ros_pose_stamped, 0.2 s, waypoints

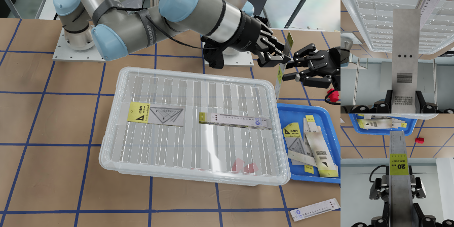R 480 314 449, 0 91 -42, -100 0 0, 34. L 480 358 382, 1 -93 -36, 100 1 0, 34. Camera 870 7 830, -49 6 -87, 2 100 6
right_pose: {position: {x: 0.4804, y: 0.3144, z: 0.4487}, orientation: {x: -0.597, y: 0.595, z: 0.381, w: 0.380}}
right_gripper: {position: 0.0343}
left_pose: {position: {x: 0.4804, y: 0.3575, z: 0.3817}, orientation: {x: 0.581, y: 0.584, z: -0.400, w: 0.403}}
left_gripper: {position: 0.0339}

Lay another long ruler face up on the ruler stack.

right_pose: {position: {x: 0.4804, y: 0.3144, z: 0.4487}, orientation: {x: -0.598, y: 0.595, z: 0.380, w: 0.380}}
right_gripper: {position: 0.0005}
left_pose: {position: {x: 0.4804, y: 0.3574, z: 0.3820}, orientation: {x: 0.581, y: 0.584, z: -0.400, w: 0.403}}
left_gripper: {position: 0.0565}
